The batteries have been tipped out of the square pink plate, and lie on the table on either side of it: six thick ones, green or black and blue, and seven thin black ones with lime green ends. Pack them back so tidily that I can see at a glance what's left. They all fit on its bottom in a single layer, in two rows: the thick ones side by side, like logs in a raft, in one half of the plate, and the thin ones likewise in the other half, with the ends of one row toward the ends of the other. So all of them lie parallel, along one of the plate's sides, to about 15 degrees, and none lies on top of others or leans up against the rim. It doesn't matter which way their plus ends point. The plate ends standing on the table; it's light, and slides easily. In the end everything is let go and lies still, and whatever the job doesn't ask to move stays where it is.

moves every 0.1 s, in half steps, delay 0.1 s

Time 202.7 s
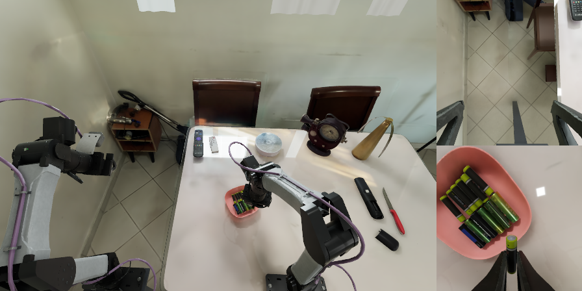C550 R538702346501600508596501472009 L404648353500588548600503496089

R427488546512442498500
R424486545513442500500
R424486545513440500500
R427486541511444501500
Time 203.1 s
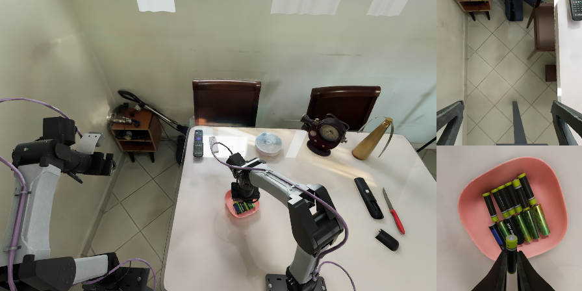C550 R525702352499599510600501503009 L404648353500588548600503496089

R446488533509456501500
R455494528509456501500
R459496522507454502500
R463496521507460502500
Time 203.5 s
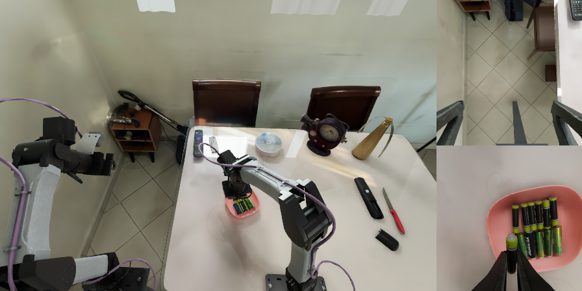C550 R518702355497599512597500524009 L404648353500588548600503496089

R470502518508472504500
R479506513506482504500
R483510512506488504500
R486516509504492505500
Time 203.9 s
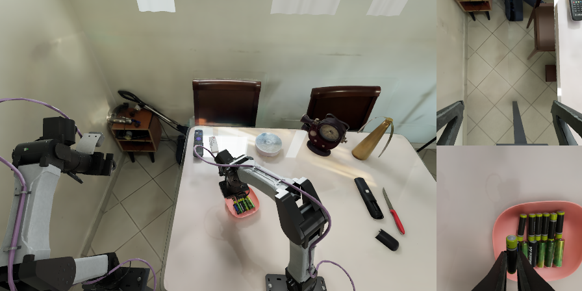C550 R515703357495599514593499536009 L404648353500588548600503496089

R494520506501496504500
R498520507
R501516510
R499510509
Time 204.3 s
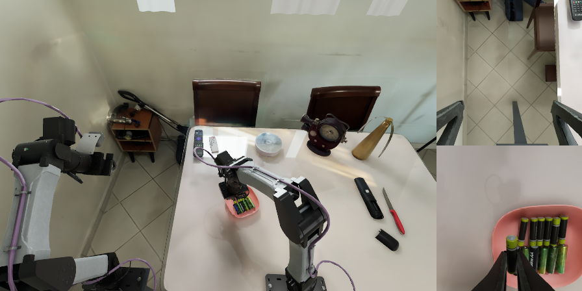C550 R515706358495599514593499537009 L404648353500588548600503496089

R499506509
R498504507
R498504507
R497504505
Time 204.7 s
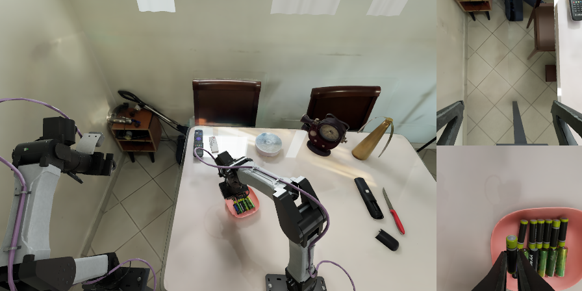C550 R515706358495599515593500537009 L404648353500588548600503496089

R497504505
R497504505
R497502503
hold
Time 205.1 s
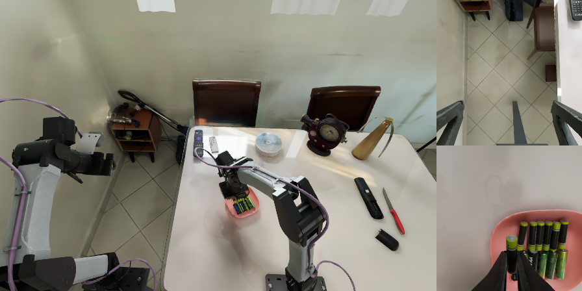C550 R515707359494599515593500538009 L404648353500588548600503496089

hold
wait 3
R499512503500506500500
R499524504500508500500
R499528504500510500500
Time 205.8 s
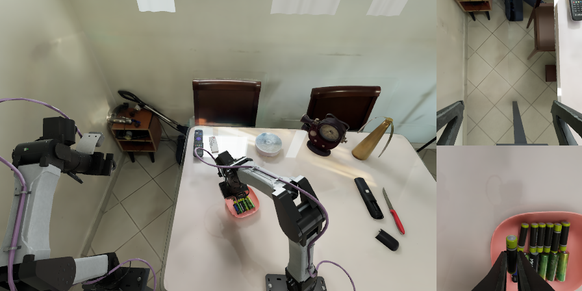C550 R515707359493599515593501538009 L404648353500588548600503496089

R501530502500508500500
R501524502502508499500
R499520503
R499518503
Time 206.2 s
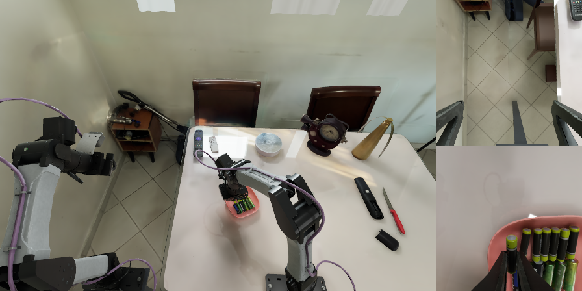C550 R515711359494599514593501536009 L404648353500588548600503496089

R500516500
R500516500
R500516500
R500512500
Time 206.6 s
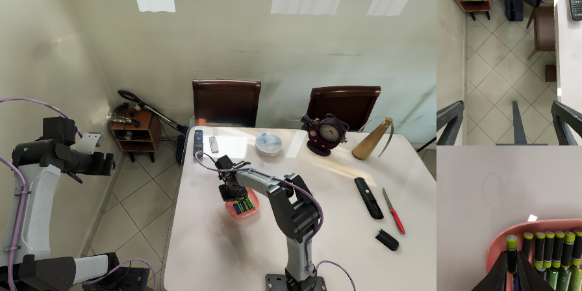C550 R515714359493599515594501535009 L404648353500588548600503496089

R500508500
R500504500
hold
hold
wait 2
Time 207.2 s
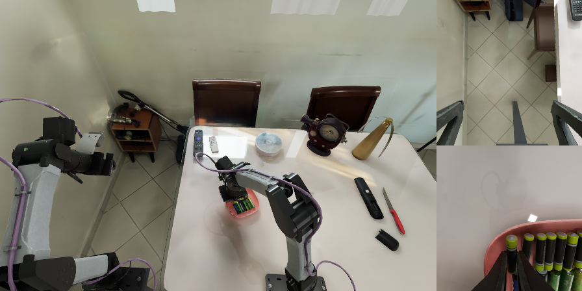C550 R515715359494599514594501535009 L404648353500588548600503496089

hold
hold
hold
hold
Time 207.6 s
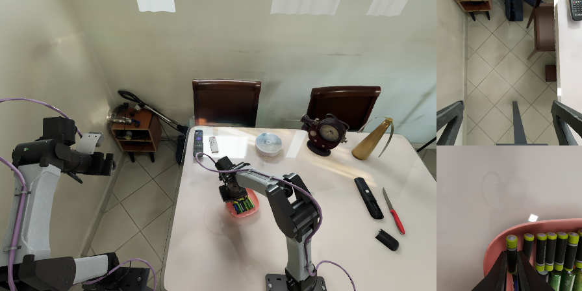C550 R515715359494599514594501533009 L404648353500588548600503496089

hold
R503504503
R506508504
R505508503
R503506501
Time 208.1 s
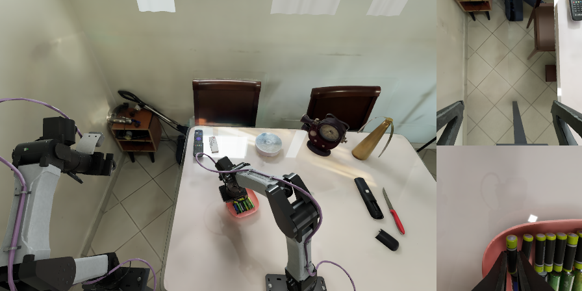C550 R515716359494599515594501533009 L404648353500588548600503496089

R503504501
hold
hold
R503502501498498501504
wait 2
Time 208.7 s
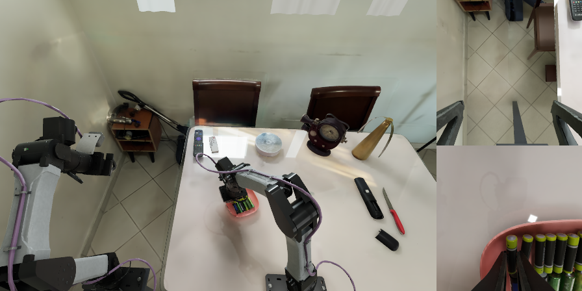C550 R515716360494599515594500533011 L404648353500588548600503496089

hold
R499498496
R499498496
R496478501503500501500
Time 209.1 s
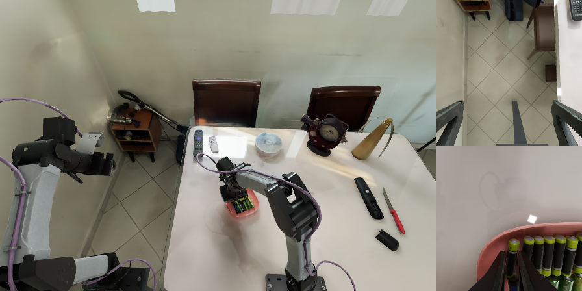C550 R516717360494599515594500534012 L404648353500588548600503496089

R492460507505500503500
R494428506
R494398506506500504500
R515396506496500501500
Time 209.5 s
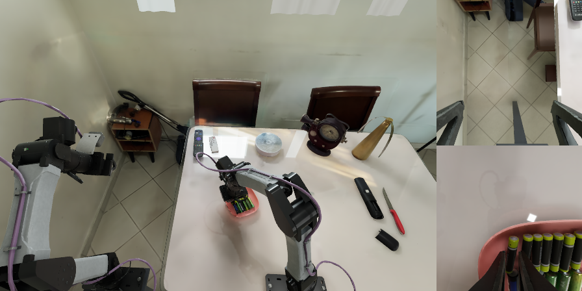C550 R515715360495599514594500534012 L404648353500588548600503496089

R534406501486500496500
R537436498484500495500
R543460490480500492500
R539482483476498491500
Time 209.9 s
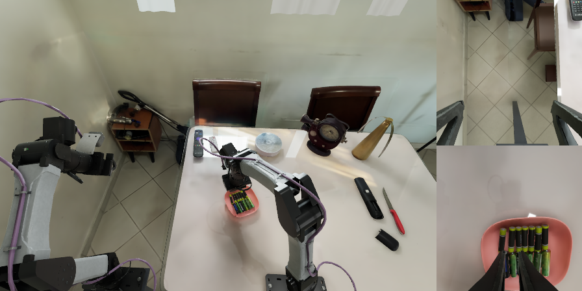C550 R519702364495599513595500532012 L404648353500588548600503496089

R533488485476496491500
R522502490484498495540
R511508488489498498540
R502510487494498500540
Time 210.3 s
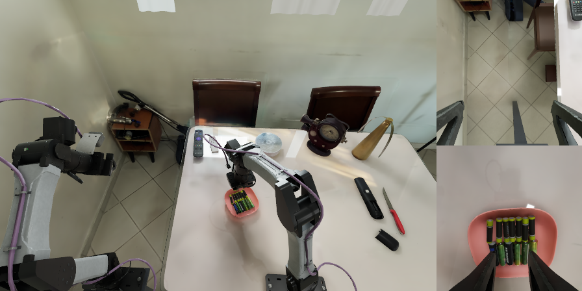C550 R524702364499600505594500533042 L404648353500588548600503496089

R500516487496498499538
R500516487496498499528
R499518492496498499510
R498518494
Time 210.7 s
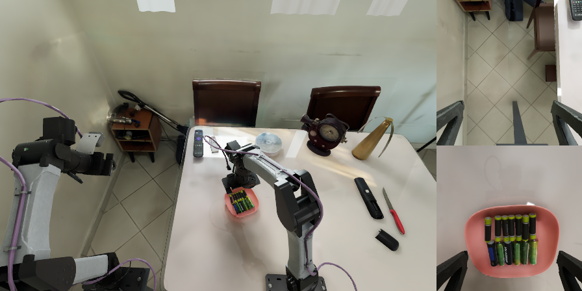C550 R524703363499600503594500533089 L404648353500588548600503496089

R498516494
R497512492
R498506494
R498504494
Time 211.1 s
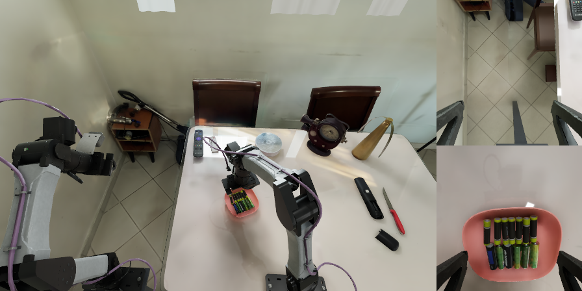C550 R524705363499600503594500534089 L404648353500588548600503496089

R497504492
R497504492
R498504494
R498502494
R499502496
hold
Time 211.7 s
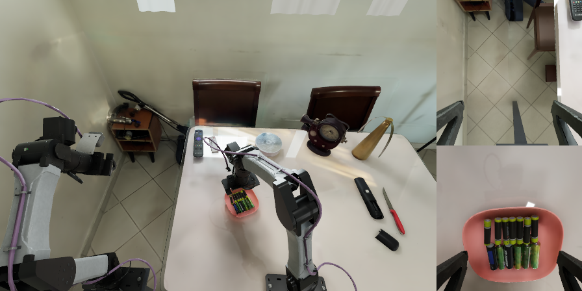C550 R524705363499600502594500534089 L404648353500588548600503496089

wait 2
R498516494500494500500
R495532491500486500500
R494528496500488500500
R491528503503490501500
R488524508505494503500
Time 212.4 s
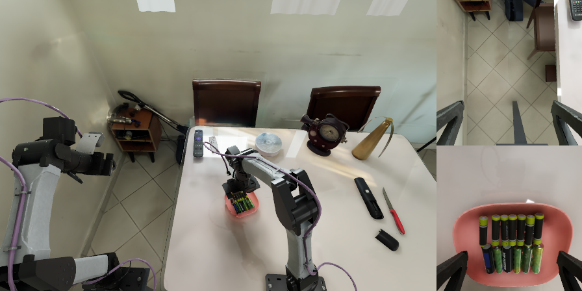C550 R525710361500600500593500537089 L404648353500588548600503496089

R490520508505496503500
R491520505
R492518507
R491518505
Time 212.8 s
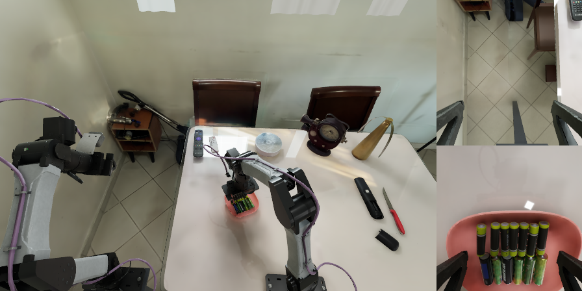C550 R524713361499600501593500538089 L404648353500588548600503496089

R493518504
R493518504
R493512504
R491510505
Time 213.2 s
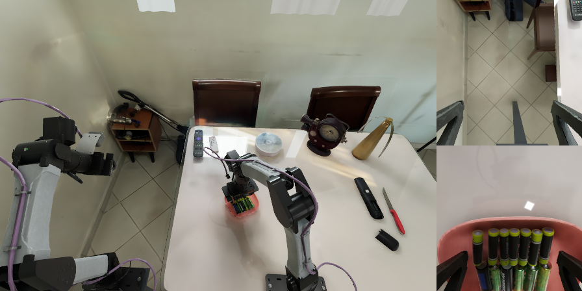C550 R524716361499600501593500538089 L404648353500588548600503496089

R493508504
R493506504
R494504502
R494500502
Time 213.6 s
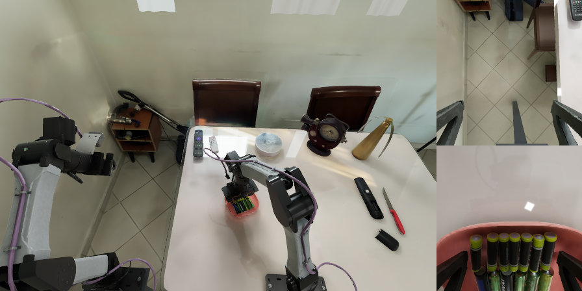C550 R524718361499600501593500538089 L404648353500588548600503496089

R494500502
R494500502
R494500502
R494500502
hold
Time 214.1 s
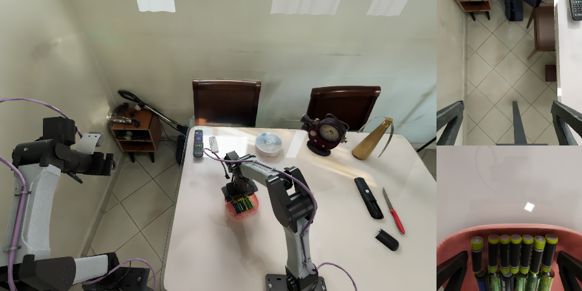C550 R524718362499600502592500538089 L404648353500588548600503496089

hold
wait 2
R497498499500500500494
R496498499500500500494
R493498498500500500485
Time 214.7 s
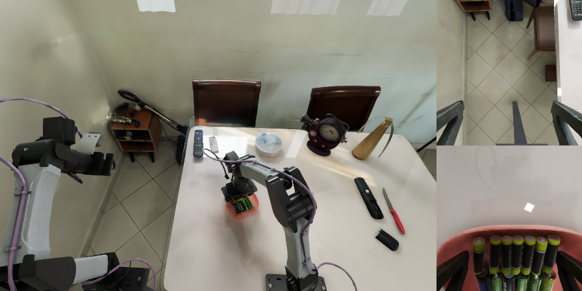C550 R523718362499600502592500539085 L404648353500588548600503496089

R491498497500500500488
R493498498500500500493
R496498499
hold
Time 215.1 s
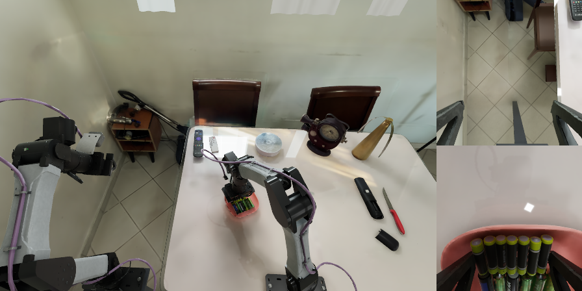C550 R522718361499600502592500540072 L404648353500588548600503496089

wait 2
R499498503500502500507
R499498503500502500507
hold
R499496503
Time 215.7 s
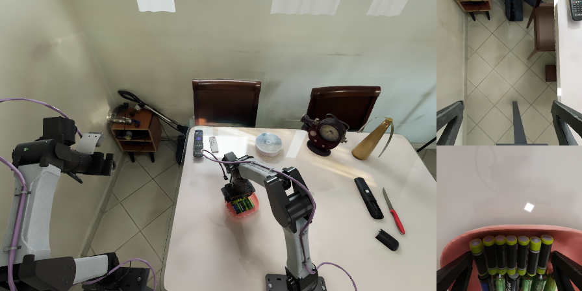C550 R522718361499600502592500540078 L404648353500588548600503496089

R499496503
R499496503
R496478508505502503500
R493460511508500504500
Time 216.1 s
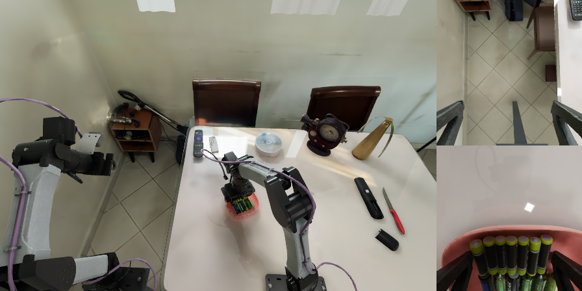C550 R522718361499600502592500539078 L404648353500588548600503496089

R496430508505500503500
R499402504
R514404480503500501500
R528418459500500500500
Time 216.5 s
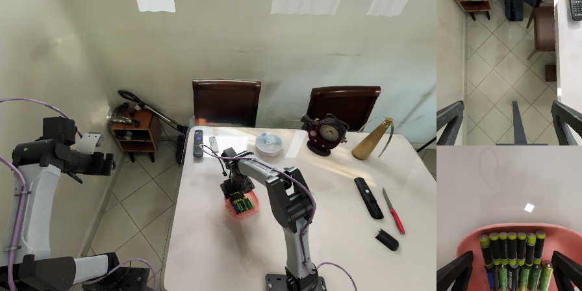C550 R521714363499600502592500539078 L404648353500588548600503496089

R536438445
R531464456
R529476461
R525480466
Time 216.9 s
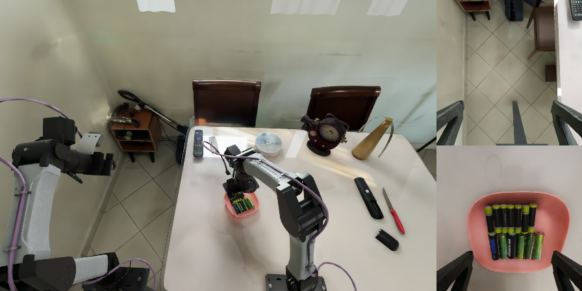C550 R524704358499600502592500539078 L404648353500588548600503496089

R525476466
R522470471
R520472477
R518476479
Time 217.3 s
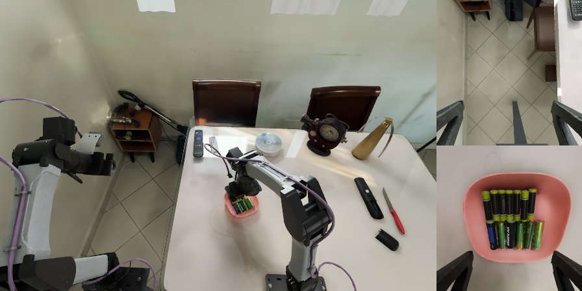C550 R526703354499600501592500539078 L404648353500588548600503496089

R520478477
R520478477
R518480479
R516482484
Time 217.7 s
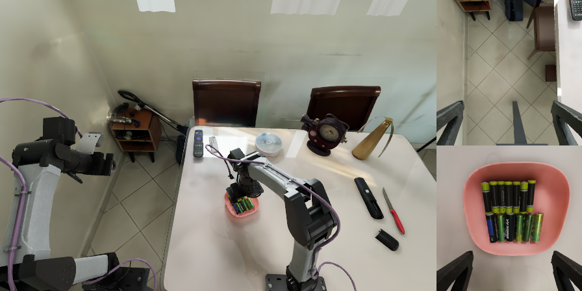C550 R527701352499600501592500539078 L404648353500588548600503496089

R513484489
R512486492
R512486492
R512486492
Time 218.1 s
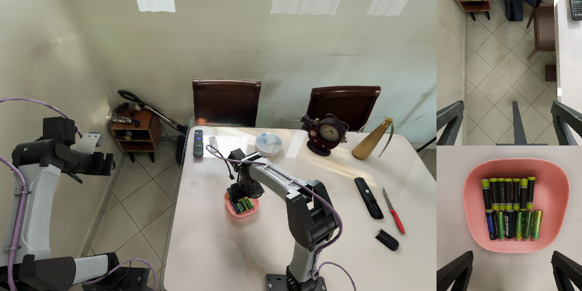C550 R528701351499600502592500539078 L404648353500588548600503496089

R511488494
R508492497
R504498499
hold
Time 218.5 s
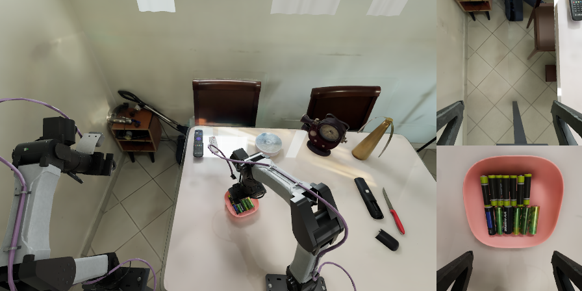C550 R529699350498600503592500539078 L404648353500588548600503496089

hold
hold
hold
hold
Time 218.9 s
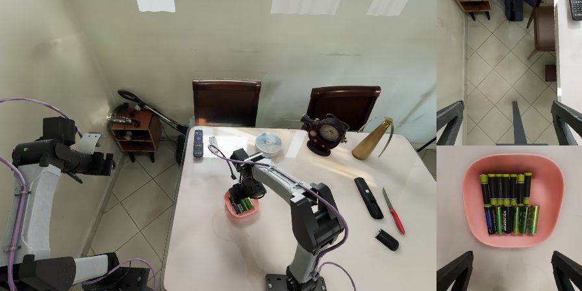C550 R529699350498600503592500540078 L404648353500588548600503496089

hold
hold
hold
hold
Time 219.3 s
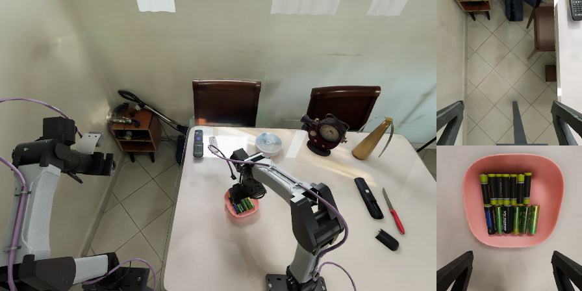C550 R529699350498600503592500540078 L404648353500588548600503496089

hold
hold
hold
hold
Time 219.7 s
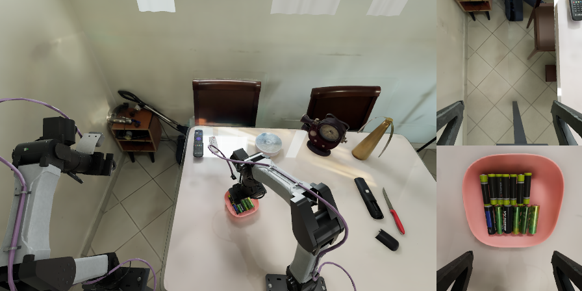C550 R529699350498600503592500540078 L404648353500588548600503496089

done
